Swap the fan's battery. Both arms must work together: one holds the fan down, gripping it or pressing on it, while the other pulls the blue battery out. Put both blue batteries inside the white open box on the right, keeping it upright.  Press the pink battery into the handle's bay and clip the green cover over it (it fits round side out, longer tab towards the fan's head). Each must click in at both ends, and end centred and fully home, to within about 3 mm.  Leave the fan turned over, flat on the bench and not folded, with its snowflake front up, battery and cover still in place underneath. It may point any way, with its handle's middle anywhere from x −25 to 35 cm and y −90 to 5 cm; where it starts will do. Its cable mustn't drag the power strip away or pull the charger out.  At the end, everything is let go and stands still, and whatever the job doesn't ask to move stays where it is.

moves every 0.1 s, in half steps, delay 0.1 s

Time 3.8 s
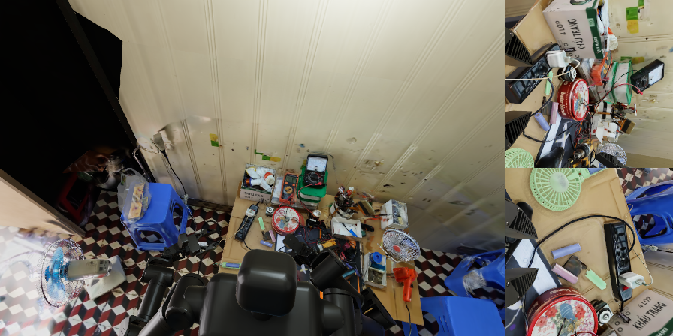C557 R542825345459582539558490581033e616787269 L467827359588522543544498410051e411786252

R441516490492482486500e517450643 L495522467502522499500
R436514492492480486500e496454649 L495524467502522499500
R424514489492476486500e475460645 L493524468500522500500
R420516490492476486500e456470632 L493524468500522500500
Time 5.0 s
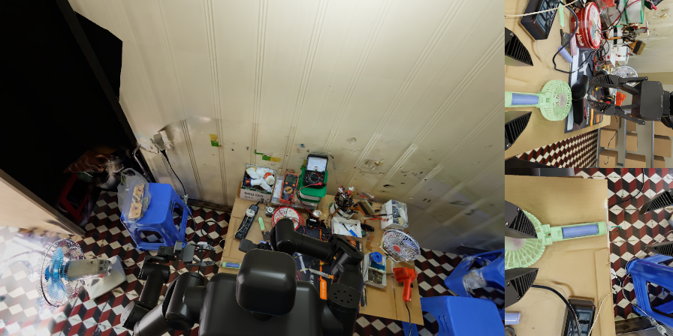C557 R505835337464592513523496597033e596776317 L464840339598521500500500400051e410790267

R445520488494484492500e442472548 L504526483500512500500
R434520487492482492500e432462555 L507532482500512500500e503506533
R448526496497486493500 L511536491502506499500e506506534
R456528499498492494500 L513540495
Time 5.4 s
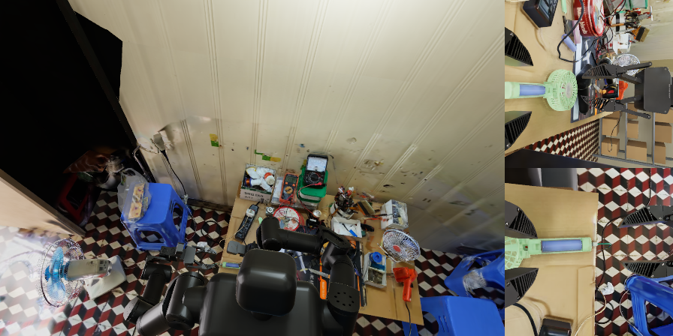C557 R495838335466594505514499599033e586773324 L465844336598521493493500400051e412791271

R464526498498494496500 L515536500
R477518501e476468525 L511524500
R483516501e482464525 L505510502
R491518508 Le488492512
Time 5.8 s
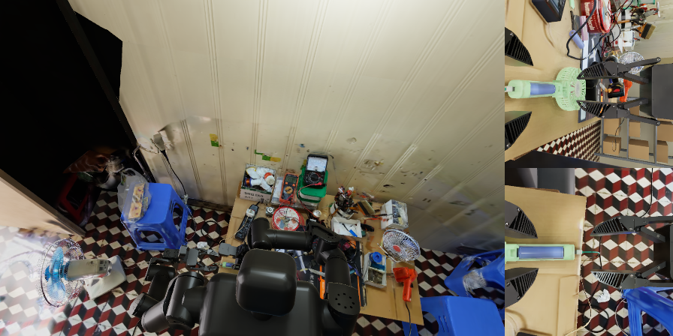C557 R486843334467595503509500600033e578769328 L467851335598521493492501400051e415794275

R490516502 Le484490513
R490514502 L498502496
R490512502e486480513
R491510499e487478514
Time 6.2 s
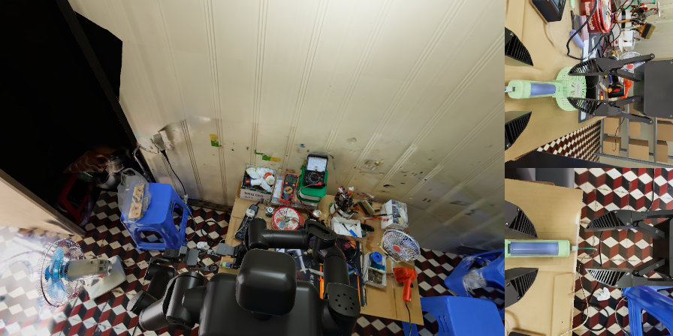C557 R484846335468595503509499600033e575767330 L468851335598521492492501400051e413793276

R496508506
R494510502
R492508501 Le489492509
R496506502 Le489492509
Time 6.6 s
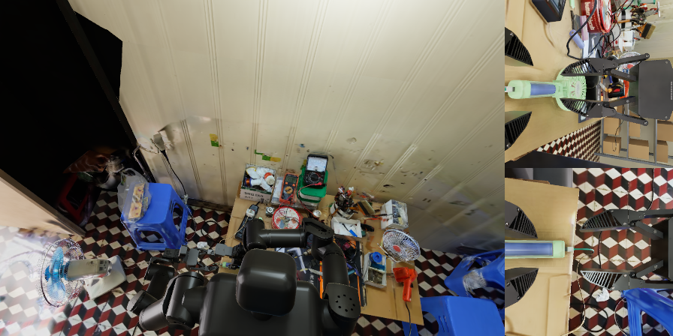C557 R482848335468595503509500600033e573765331 L468851335598520493492501400050e413792276

L500502496
hold
hold
hold
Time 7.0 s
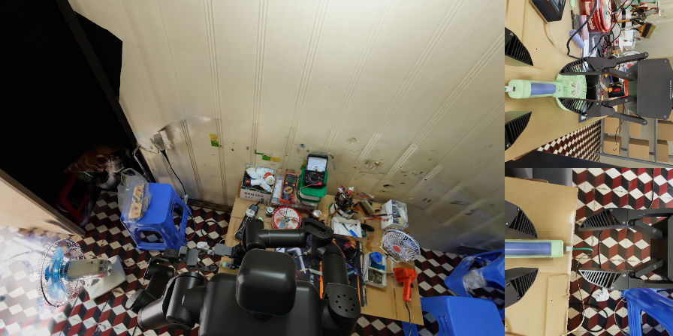C557 R482848335468595503509500600033e573765331 L468851335598521492492501400050e412792277

hold
hold
hold
hold
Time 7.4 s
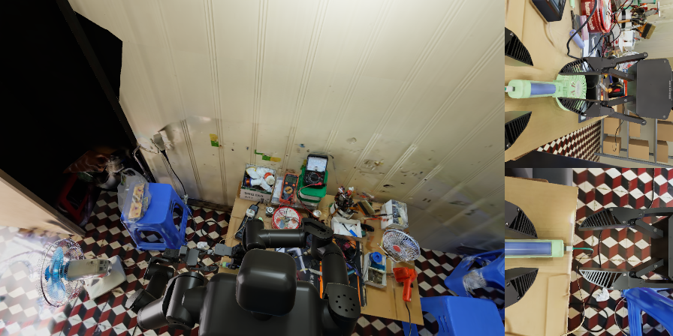C557 R482848335468595503509500600033e573765331 L468851335598521492492501400050e412792277

R499506498499500498489 L511508500500502500500
R498510496499500498489 L521516498
R500510496500500500492 L518514497
R500508496 L514512496
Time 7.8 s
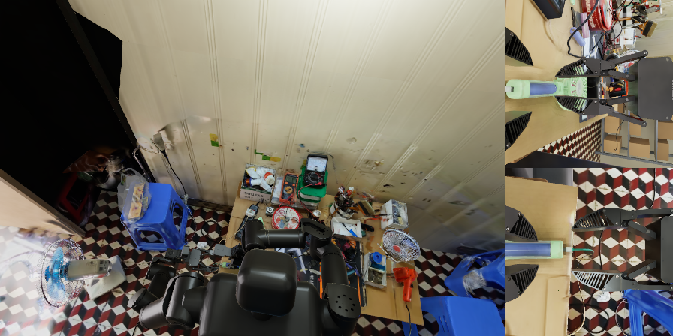C557 R481849335469595503509500600024e572765331 L470853335597521492491501400050e413793278

R501508497 L513512499
R501506497 L514510498
R501506497 L510508498
R502506499 L510508498
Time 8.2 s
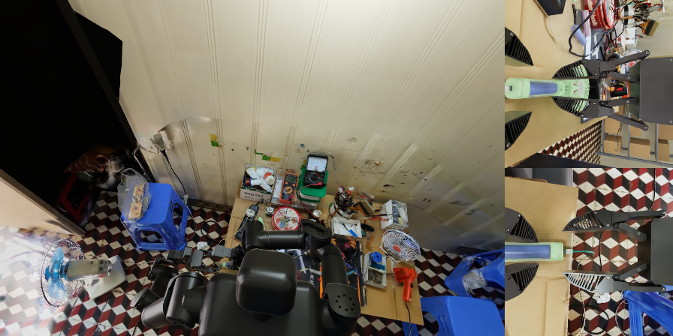C557 R481851334469595503509500600023e572766331 L472855334597521492491501400050e415794278

R502508499 L508508499e500500511
R501510497 L506506500e498498512
R500510496 L503506497
R499506498 L502504499498502501460
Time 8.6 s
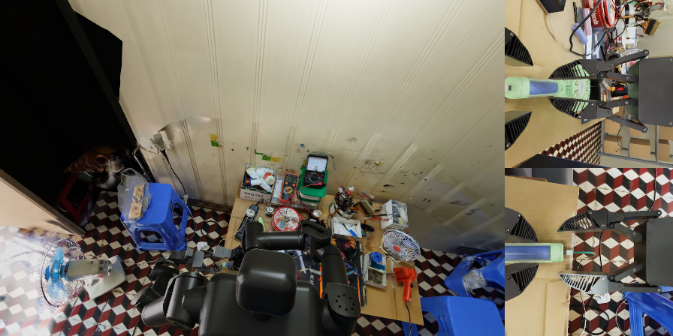C557 R481852333469595503509500600023e572767330 L474856334598521492491501400050e415794280

L501502502500502500460
L501502502500500500460
L502500499500500500476
L502500499500500500476
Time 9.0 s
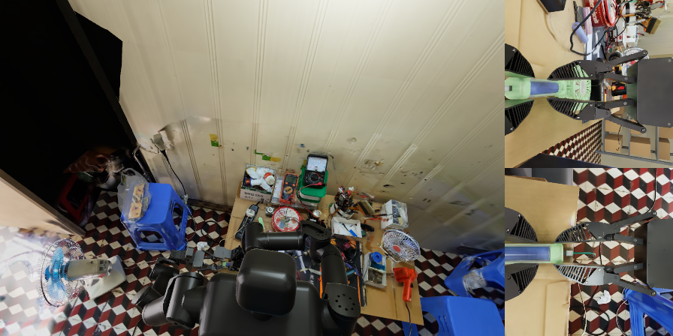C557 R481853333469595503509500600023e572767330 L474856334597521491491501400025e416794280

L500500500500500500476
L500500500
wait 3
R502504499
R503508501
R503510501
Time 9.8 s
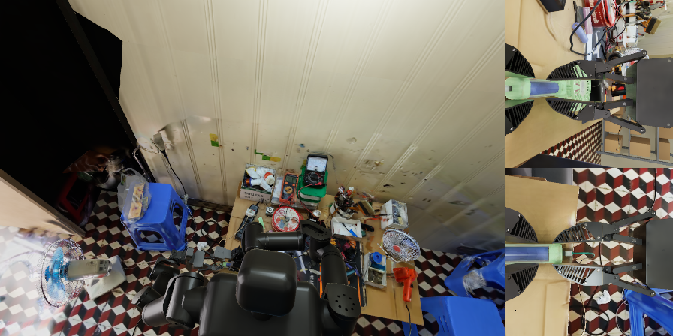C557 R481853333469595503509500600023e572767330 L474856334597521491491501400025e416794280

R503512501
R502512499
R502512499
R502510499
